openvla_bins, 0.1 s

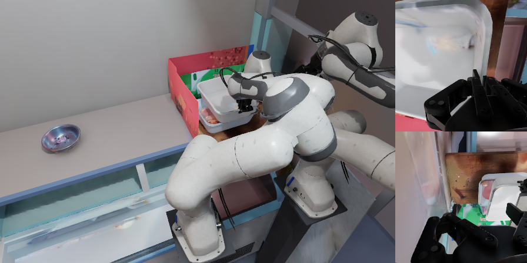R 445 -225 1059, -17 33 93, -93 25 -26, 88. L 210 -103 1224, -8 54 83, 39 79 -47, 8. Camera 1422, 0 -71 -70

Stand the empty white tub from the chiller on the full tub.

128 128 128 128 128 128 255 128 127 128 127 128 129 130
